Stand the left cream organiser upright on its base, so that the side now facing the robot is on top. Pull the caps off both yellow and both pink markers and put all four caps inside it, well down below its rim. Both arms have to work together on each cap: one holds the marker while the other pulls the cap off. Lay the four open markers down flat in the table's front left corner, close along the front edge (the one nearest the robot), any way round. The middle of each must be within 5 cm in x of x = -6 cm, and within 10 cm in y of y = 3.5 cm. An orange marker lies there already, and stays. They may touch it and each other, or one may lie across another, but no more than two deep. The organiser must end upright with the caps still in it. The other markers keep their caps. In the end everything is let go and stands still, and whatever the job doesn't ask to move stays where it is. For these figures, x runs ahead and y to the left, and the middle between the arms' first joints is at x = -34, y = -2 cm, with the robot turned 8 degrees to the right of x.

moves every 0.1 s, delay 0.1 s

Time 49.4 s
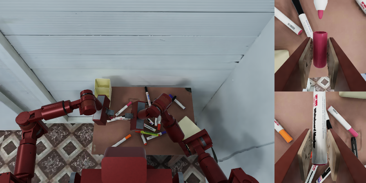C564 R491788348462590521508481598015e563770302 L462797352526597497488500401014e379733326

R501492492 L493491507
R501484483e492500496 L489481514
R501490489e493500496 L492487510
R499498497 L498497502
R500500500 Le501505499
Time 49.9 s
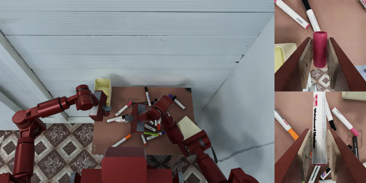C564 R491785343462590521507481598015e561770302 L459792355526596497487500401014e377731326

hold
hold
hold
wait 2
R500505497499497501490 L498500505
R500509493498495502490 L497501511501499501490
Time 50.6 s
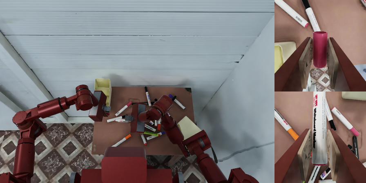C564 R491785343461590520505481598015e562770301 L458792356526597497487500401014e377731326

R501510491497494503490 L497501512
R501510492497494503490 L497501512502499501490
R501510492498495503490 L497501512502498501490
R501510492498494503490 L497501512502498501490
R501510492497494503490 L497501511
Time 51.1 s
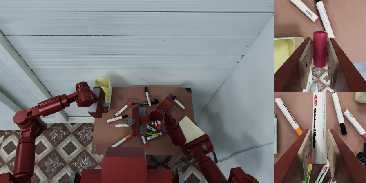C564 R491790338455589511495485599015e565774298 L456793362524597500491503400014e378730327

R501510492497495503490 L497501511501499501490
R501510492497495503490 L497501512502499502490
R501510492497494503490 L497501511502499502490
R501510491497494503490 L496501511
R501510491497494503490 L497501512501499501490
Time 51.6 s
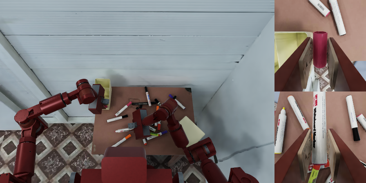C564 R492796334449586501485490598015e569777295 L455794368521598503492505400014e380729327

R501510492497494502490e510503500 L497501512502498501490
R501509492497494502490e510502500 L497501511
R502509492497494503490 L497501511501499501490
R501510492497494503490 L497501512501499502490
R501510492497494502490 L497503510501499501490
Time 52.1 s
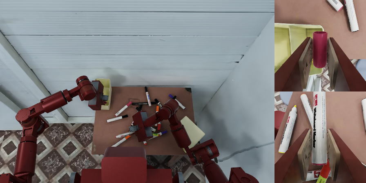C564 R492800329445583490474494596015e573779293 L453794375519598506494507400014e382729328

R501510492496494502490 L498505509502499501490
R501510492497495502490 L498509506
R501510492497495502490 L499511503
R501511493497495502490 L500512502
R501511495498496502490 L500512500
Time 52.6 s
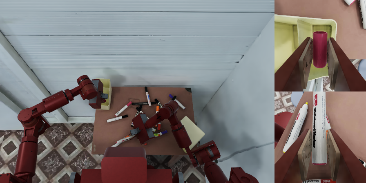C564 R493806325443580480464499593015e574781292 L452799378518598508495509401014e383730328

R500511496498497501490 L500513500
R500512496499497501490 L501513500
R500512498 L502512500
R501513499 L502512500
R500513500 L503512500e506511497
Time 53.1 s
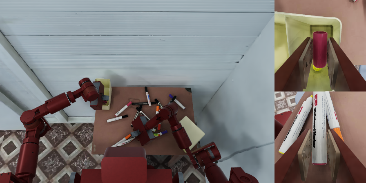C564 R493812324443578476460499592015e575782290 L453805378518598508495509401014e385733327

R500513500 L503512500e506511497
R500511500 L504513500
R500509500 L503512501
R500507500 L503510500
R500505500 L503509500
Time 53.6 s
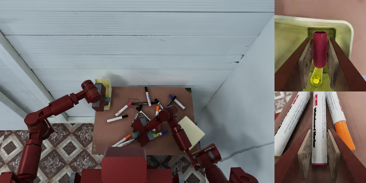C564 R493817324443578476460499592015e576783288 L454811379518598508495509401014e387737326

R500503500499500500514 L502505500500499500514
R500501500499500500506 L500501500500499500506
hold
hold
hold
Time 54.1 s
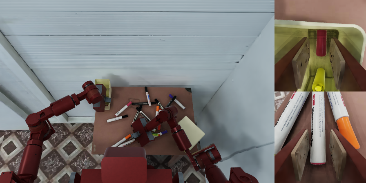C564 R493819324443578475461500592021e576783288 L455812379518598508496509401021e388737326

hold
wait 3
R501487500 L498485498
R501474500 L495469497
R500471500 L493463498
R499470500 L493462498
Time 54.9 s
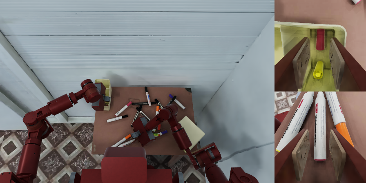C564 R493811323444579475460501592020e575782290 L453802377518598508495509401020e385734327

R499477500 L495472499
R500485500 L496483499
R500493500 L498492499
L499497501
hold
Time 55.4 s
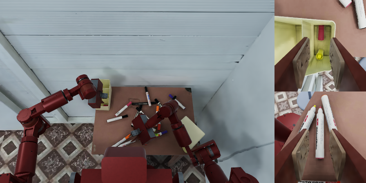C564 R493804323444579475460501592020e574780292 L452794377518598508495509401020e383729328

hold
R501498504502505499500 L506500499499496499500
R502496508503509499500 L511500499499492498500
R503496508503510499500 L513500500499492498500
R503496509503510498500 L513501500499492498500
R503496509503510498500 L513501499499491498500
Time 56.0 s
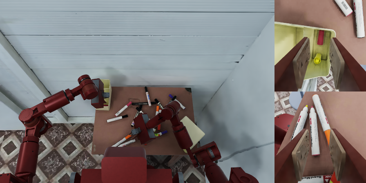C564 R494802327443581486474497596020e575781291 L456794377519598509508507401020e385729328

R503496509503510499500 L513501499499491498500
R503496508503510499504 L513501500500491498500
R503496508503510498500 L513500500500491498500
R503496509502510498500 L512500500499492498500
R503495509503510498500 L513501500499492498500
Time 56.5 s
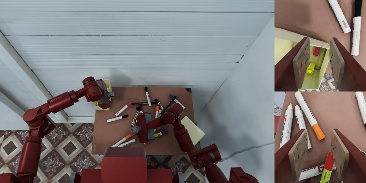C564 R496800332444583502493493599024e575782289 L463794377521597511526505404020e389731328

R503496509503510498500 L512501499500491498500
R503496508502510498500 L512501499500491498500
R503496508502510498500 L512501500500492498504
R503495509503510498500 L513500500500492498500
R503495509503510497505 L513500499500491497500
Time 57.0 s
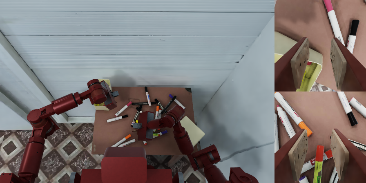C564 R498797337449584517513488598024e573783288 L470794377523596515542504409024e393732328

R503496508502510497505 L513501499500491497500
R502496507502510498500 L513501500500492498500
R503496508503510498500 L513500500500492498500
R503496509502509497500 L513501500500491498500
R503495509502509497500e497495508 L513502500501491498500
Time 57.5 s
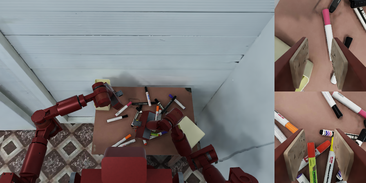C564 R499795341458586529530483594029e571782288 L476794376525595519557501418024e396733328

R501496505501505498500e501496507 L508501499501496499500
L506502500500497499500
R500500500500501500500 L508503501500494499500
L507503500500495499500
L506504500500497499500e505507497
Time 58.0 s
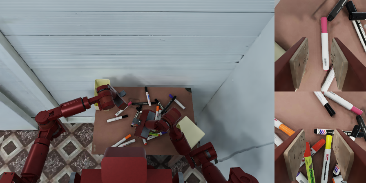C564 R500794343461586532535482592029e570781290 L481796376525594522565500424024e400735327

L506505501500497499500
Re505499504 L506505501
Re506499504 L503503501500499500500
L502503500
L502505501
